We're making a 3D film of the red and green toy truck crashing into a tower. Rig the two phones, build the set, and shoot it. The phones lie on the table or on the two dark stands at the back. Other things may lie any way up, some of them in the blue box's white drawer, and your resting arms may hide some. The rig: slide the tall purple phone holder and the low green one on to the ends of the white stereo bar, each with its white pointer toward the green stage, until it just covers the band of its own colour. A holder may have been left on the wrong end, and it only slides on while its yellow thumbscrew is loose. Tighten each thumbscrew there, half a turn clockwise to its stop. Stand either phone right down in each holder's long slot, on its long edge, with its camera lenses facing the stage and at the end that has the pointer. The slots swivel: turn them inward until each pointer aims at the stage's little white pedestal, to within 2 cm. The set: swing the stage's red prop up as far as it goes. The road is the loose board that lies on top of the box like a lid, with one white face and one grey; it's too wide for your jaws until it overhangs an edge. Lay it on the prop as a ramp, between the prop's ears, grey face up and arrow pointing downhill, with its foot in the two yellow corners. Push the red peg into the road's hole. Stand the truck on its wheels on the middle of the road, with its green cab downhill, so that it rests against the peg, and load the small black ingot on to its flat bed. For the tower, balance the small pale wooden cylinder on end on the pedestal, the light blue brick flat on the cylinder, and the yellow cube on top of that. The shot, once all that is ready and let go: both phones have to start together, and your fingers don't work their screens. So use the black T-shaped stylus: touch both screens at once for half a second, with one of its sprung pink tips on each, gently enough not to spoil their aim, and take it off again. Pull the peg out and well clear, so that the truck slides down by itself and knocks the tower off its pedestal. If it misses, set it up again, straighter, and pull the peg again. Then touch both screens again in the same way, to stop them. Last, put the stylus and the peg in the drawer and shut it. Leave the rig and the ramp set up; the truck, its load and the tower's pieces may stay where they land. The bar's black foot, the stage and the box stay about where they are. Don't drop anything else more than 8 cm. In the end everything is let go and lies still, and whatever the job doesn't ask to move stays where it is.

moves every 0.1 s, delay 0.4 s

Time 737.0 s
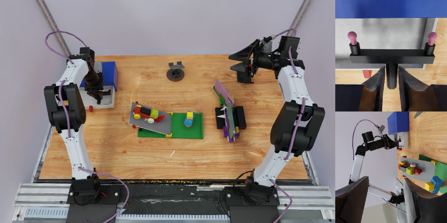C559 R559665408420527553528596494050 L416722407499598519600500505016

L499487500503500501490
L500496500
L500502500
L500504500
L500504500
L500504500
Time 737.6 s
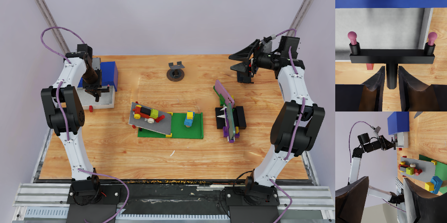C559 R559665408420527553528596494050 L416716407498597524600501505016

L500504500
L500504500
L500504500
L500504500
L500504500
L500504500
L500504500
L500504500
L500504500
L500503500
L500503500
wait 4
R487495496500495501494 L512492496501498492490
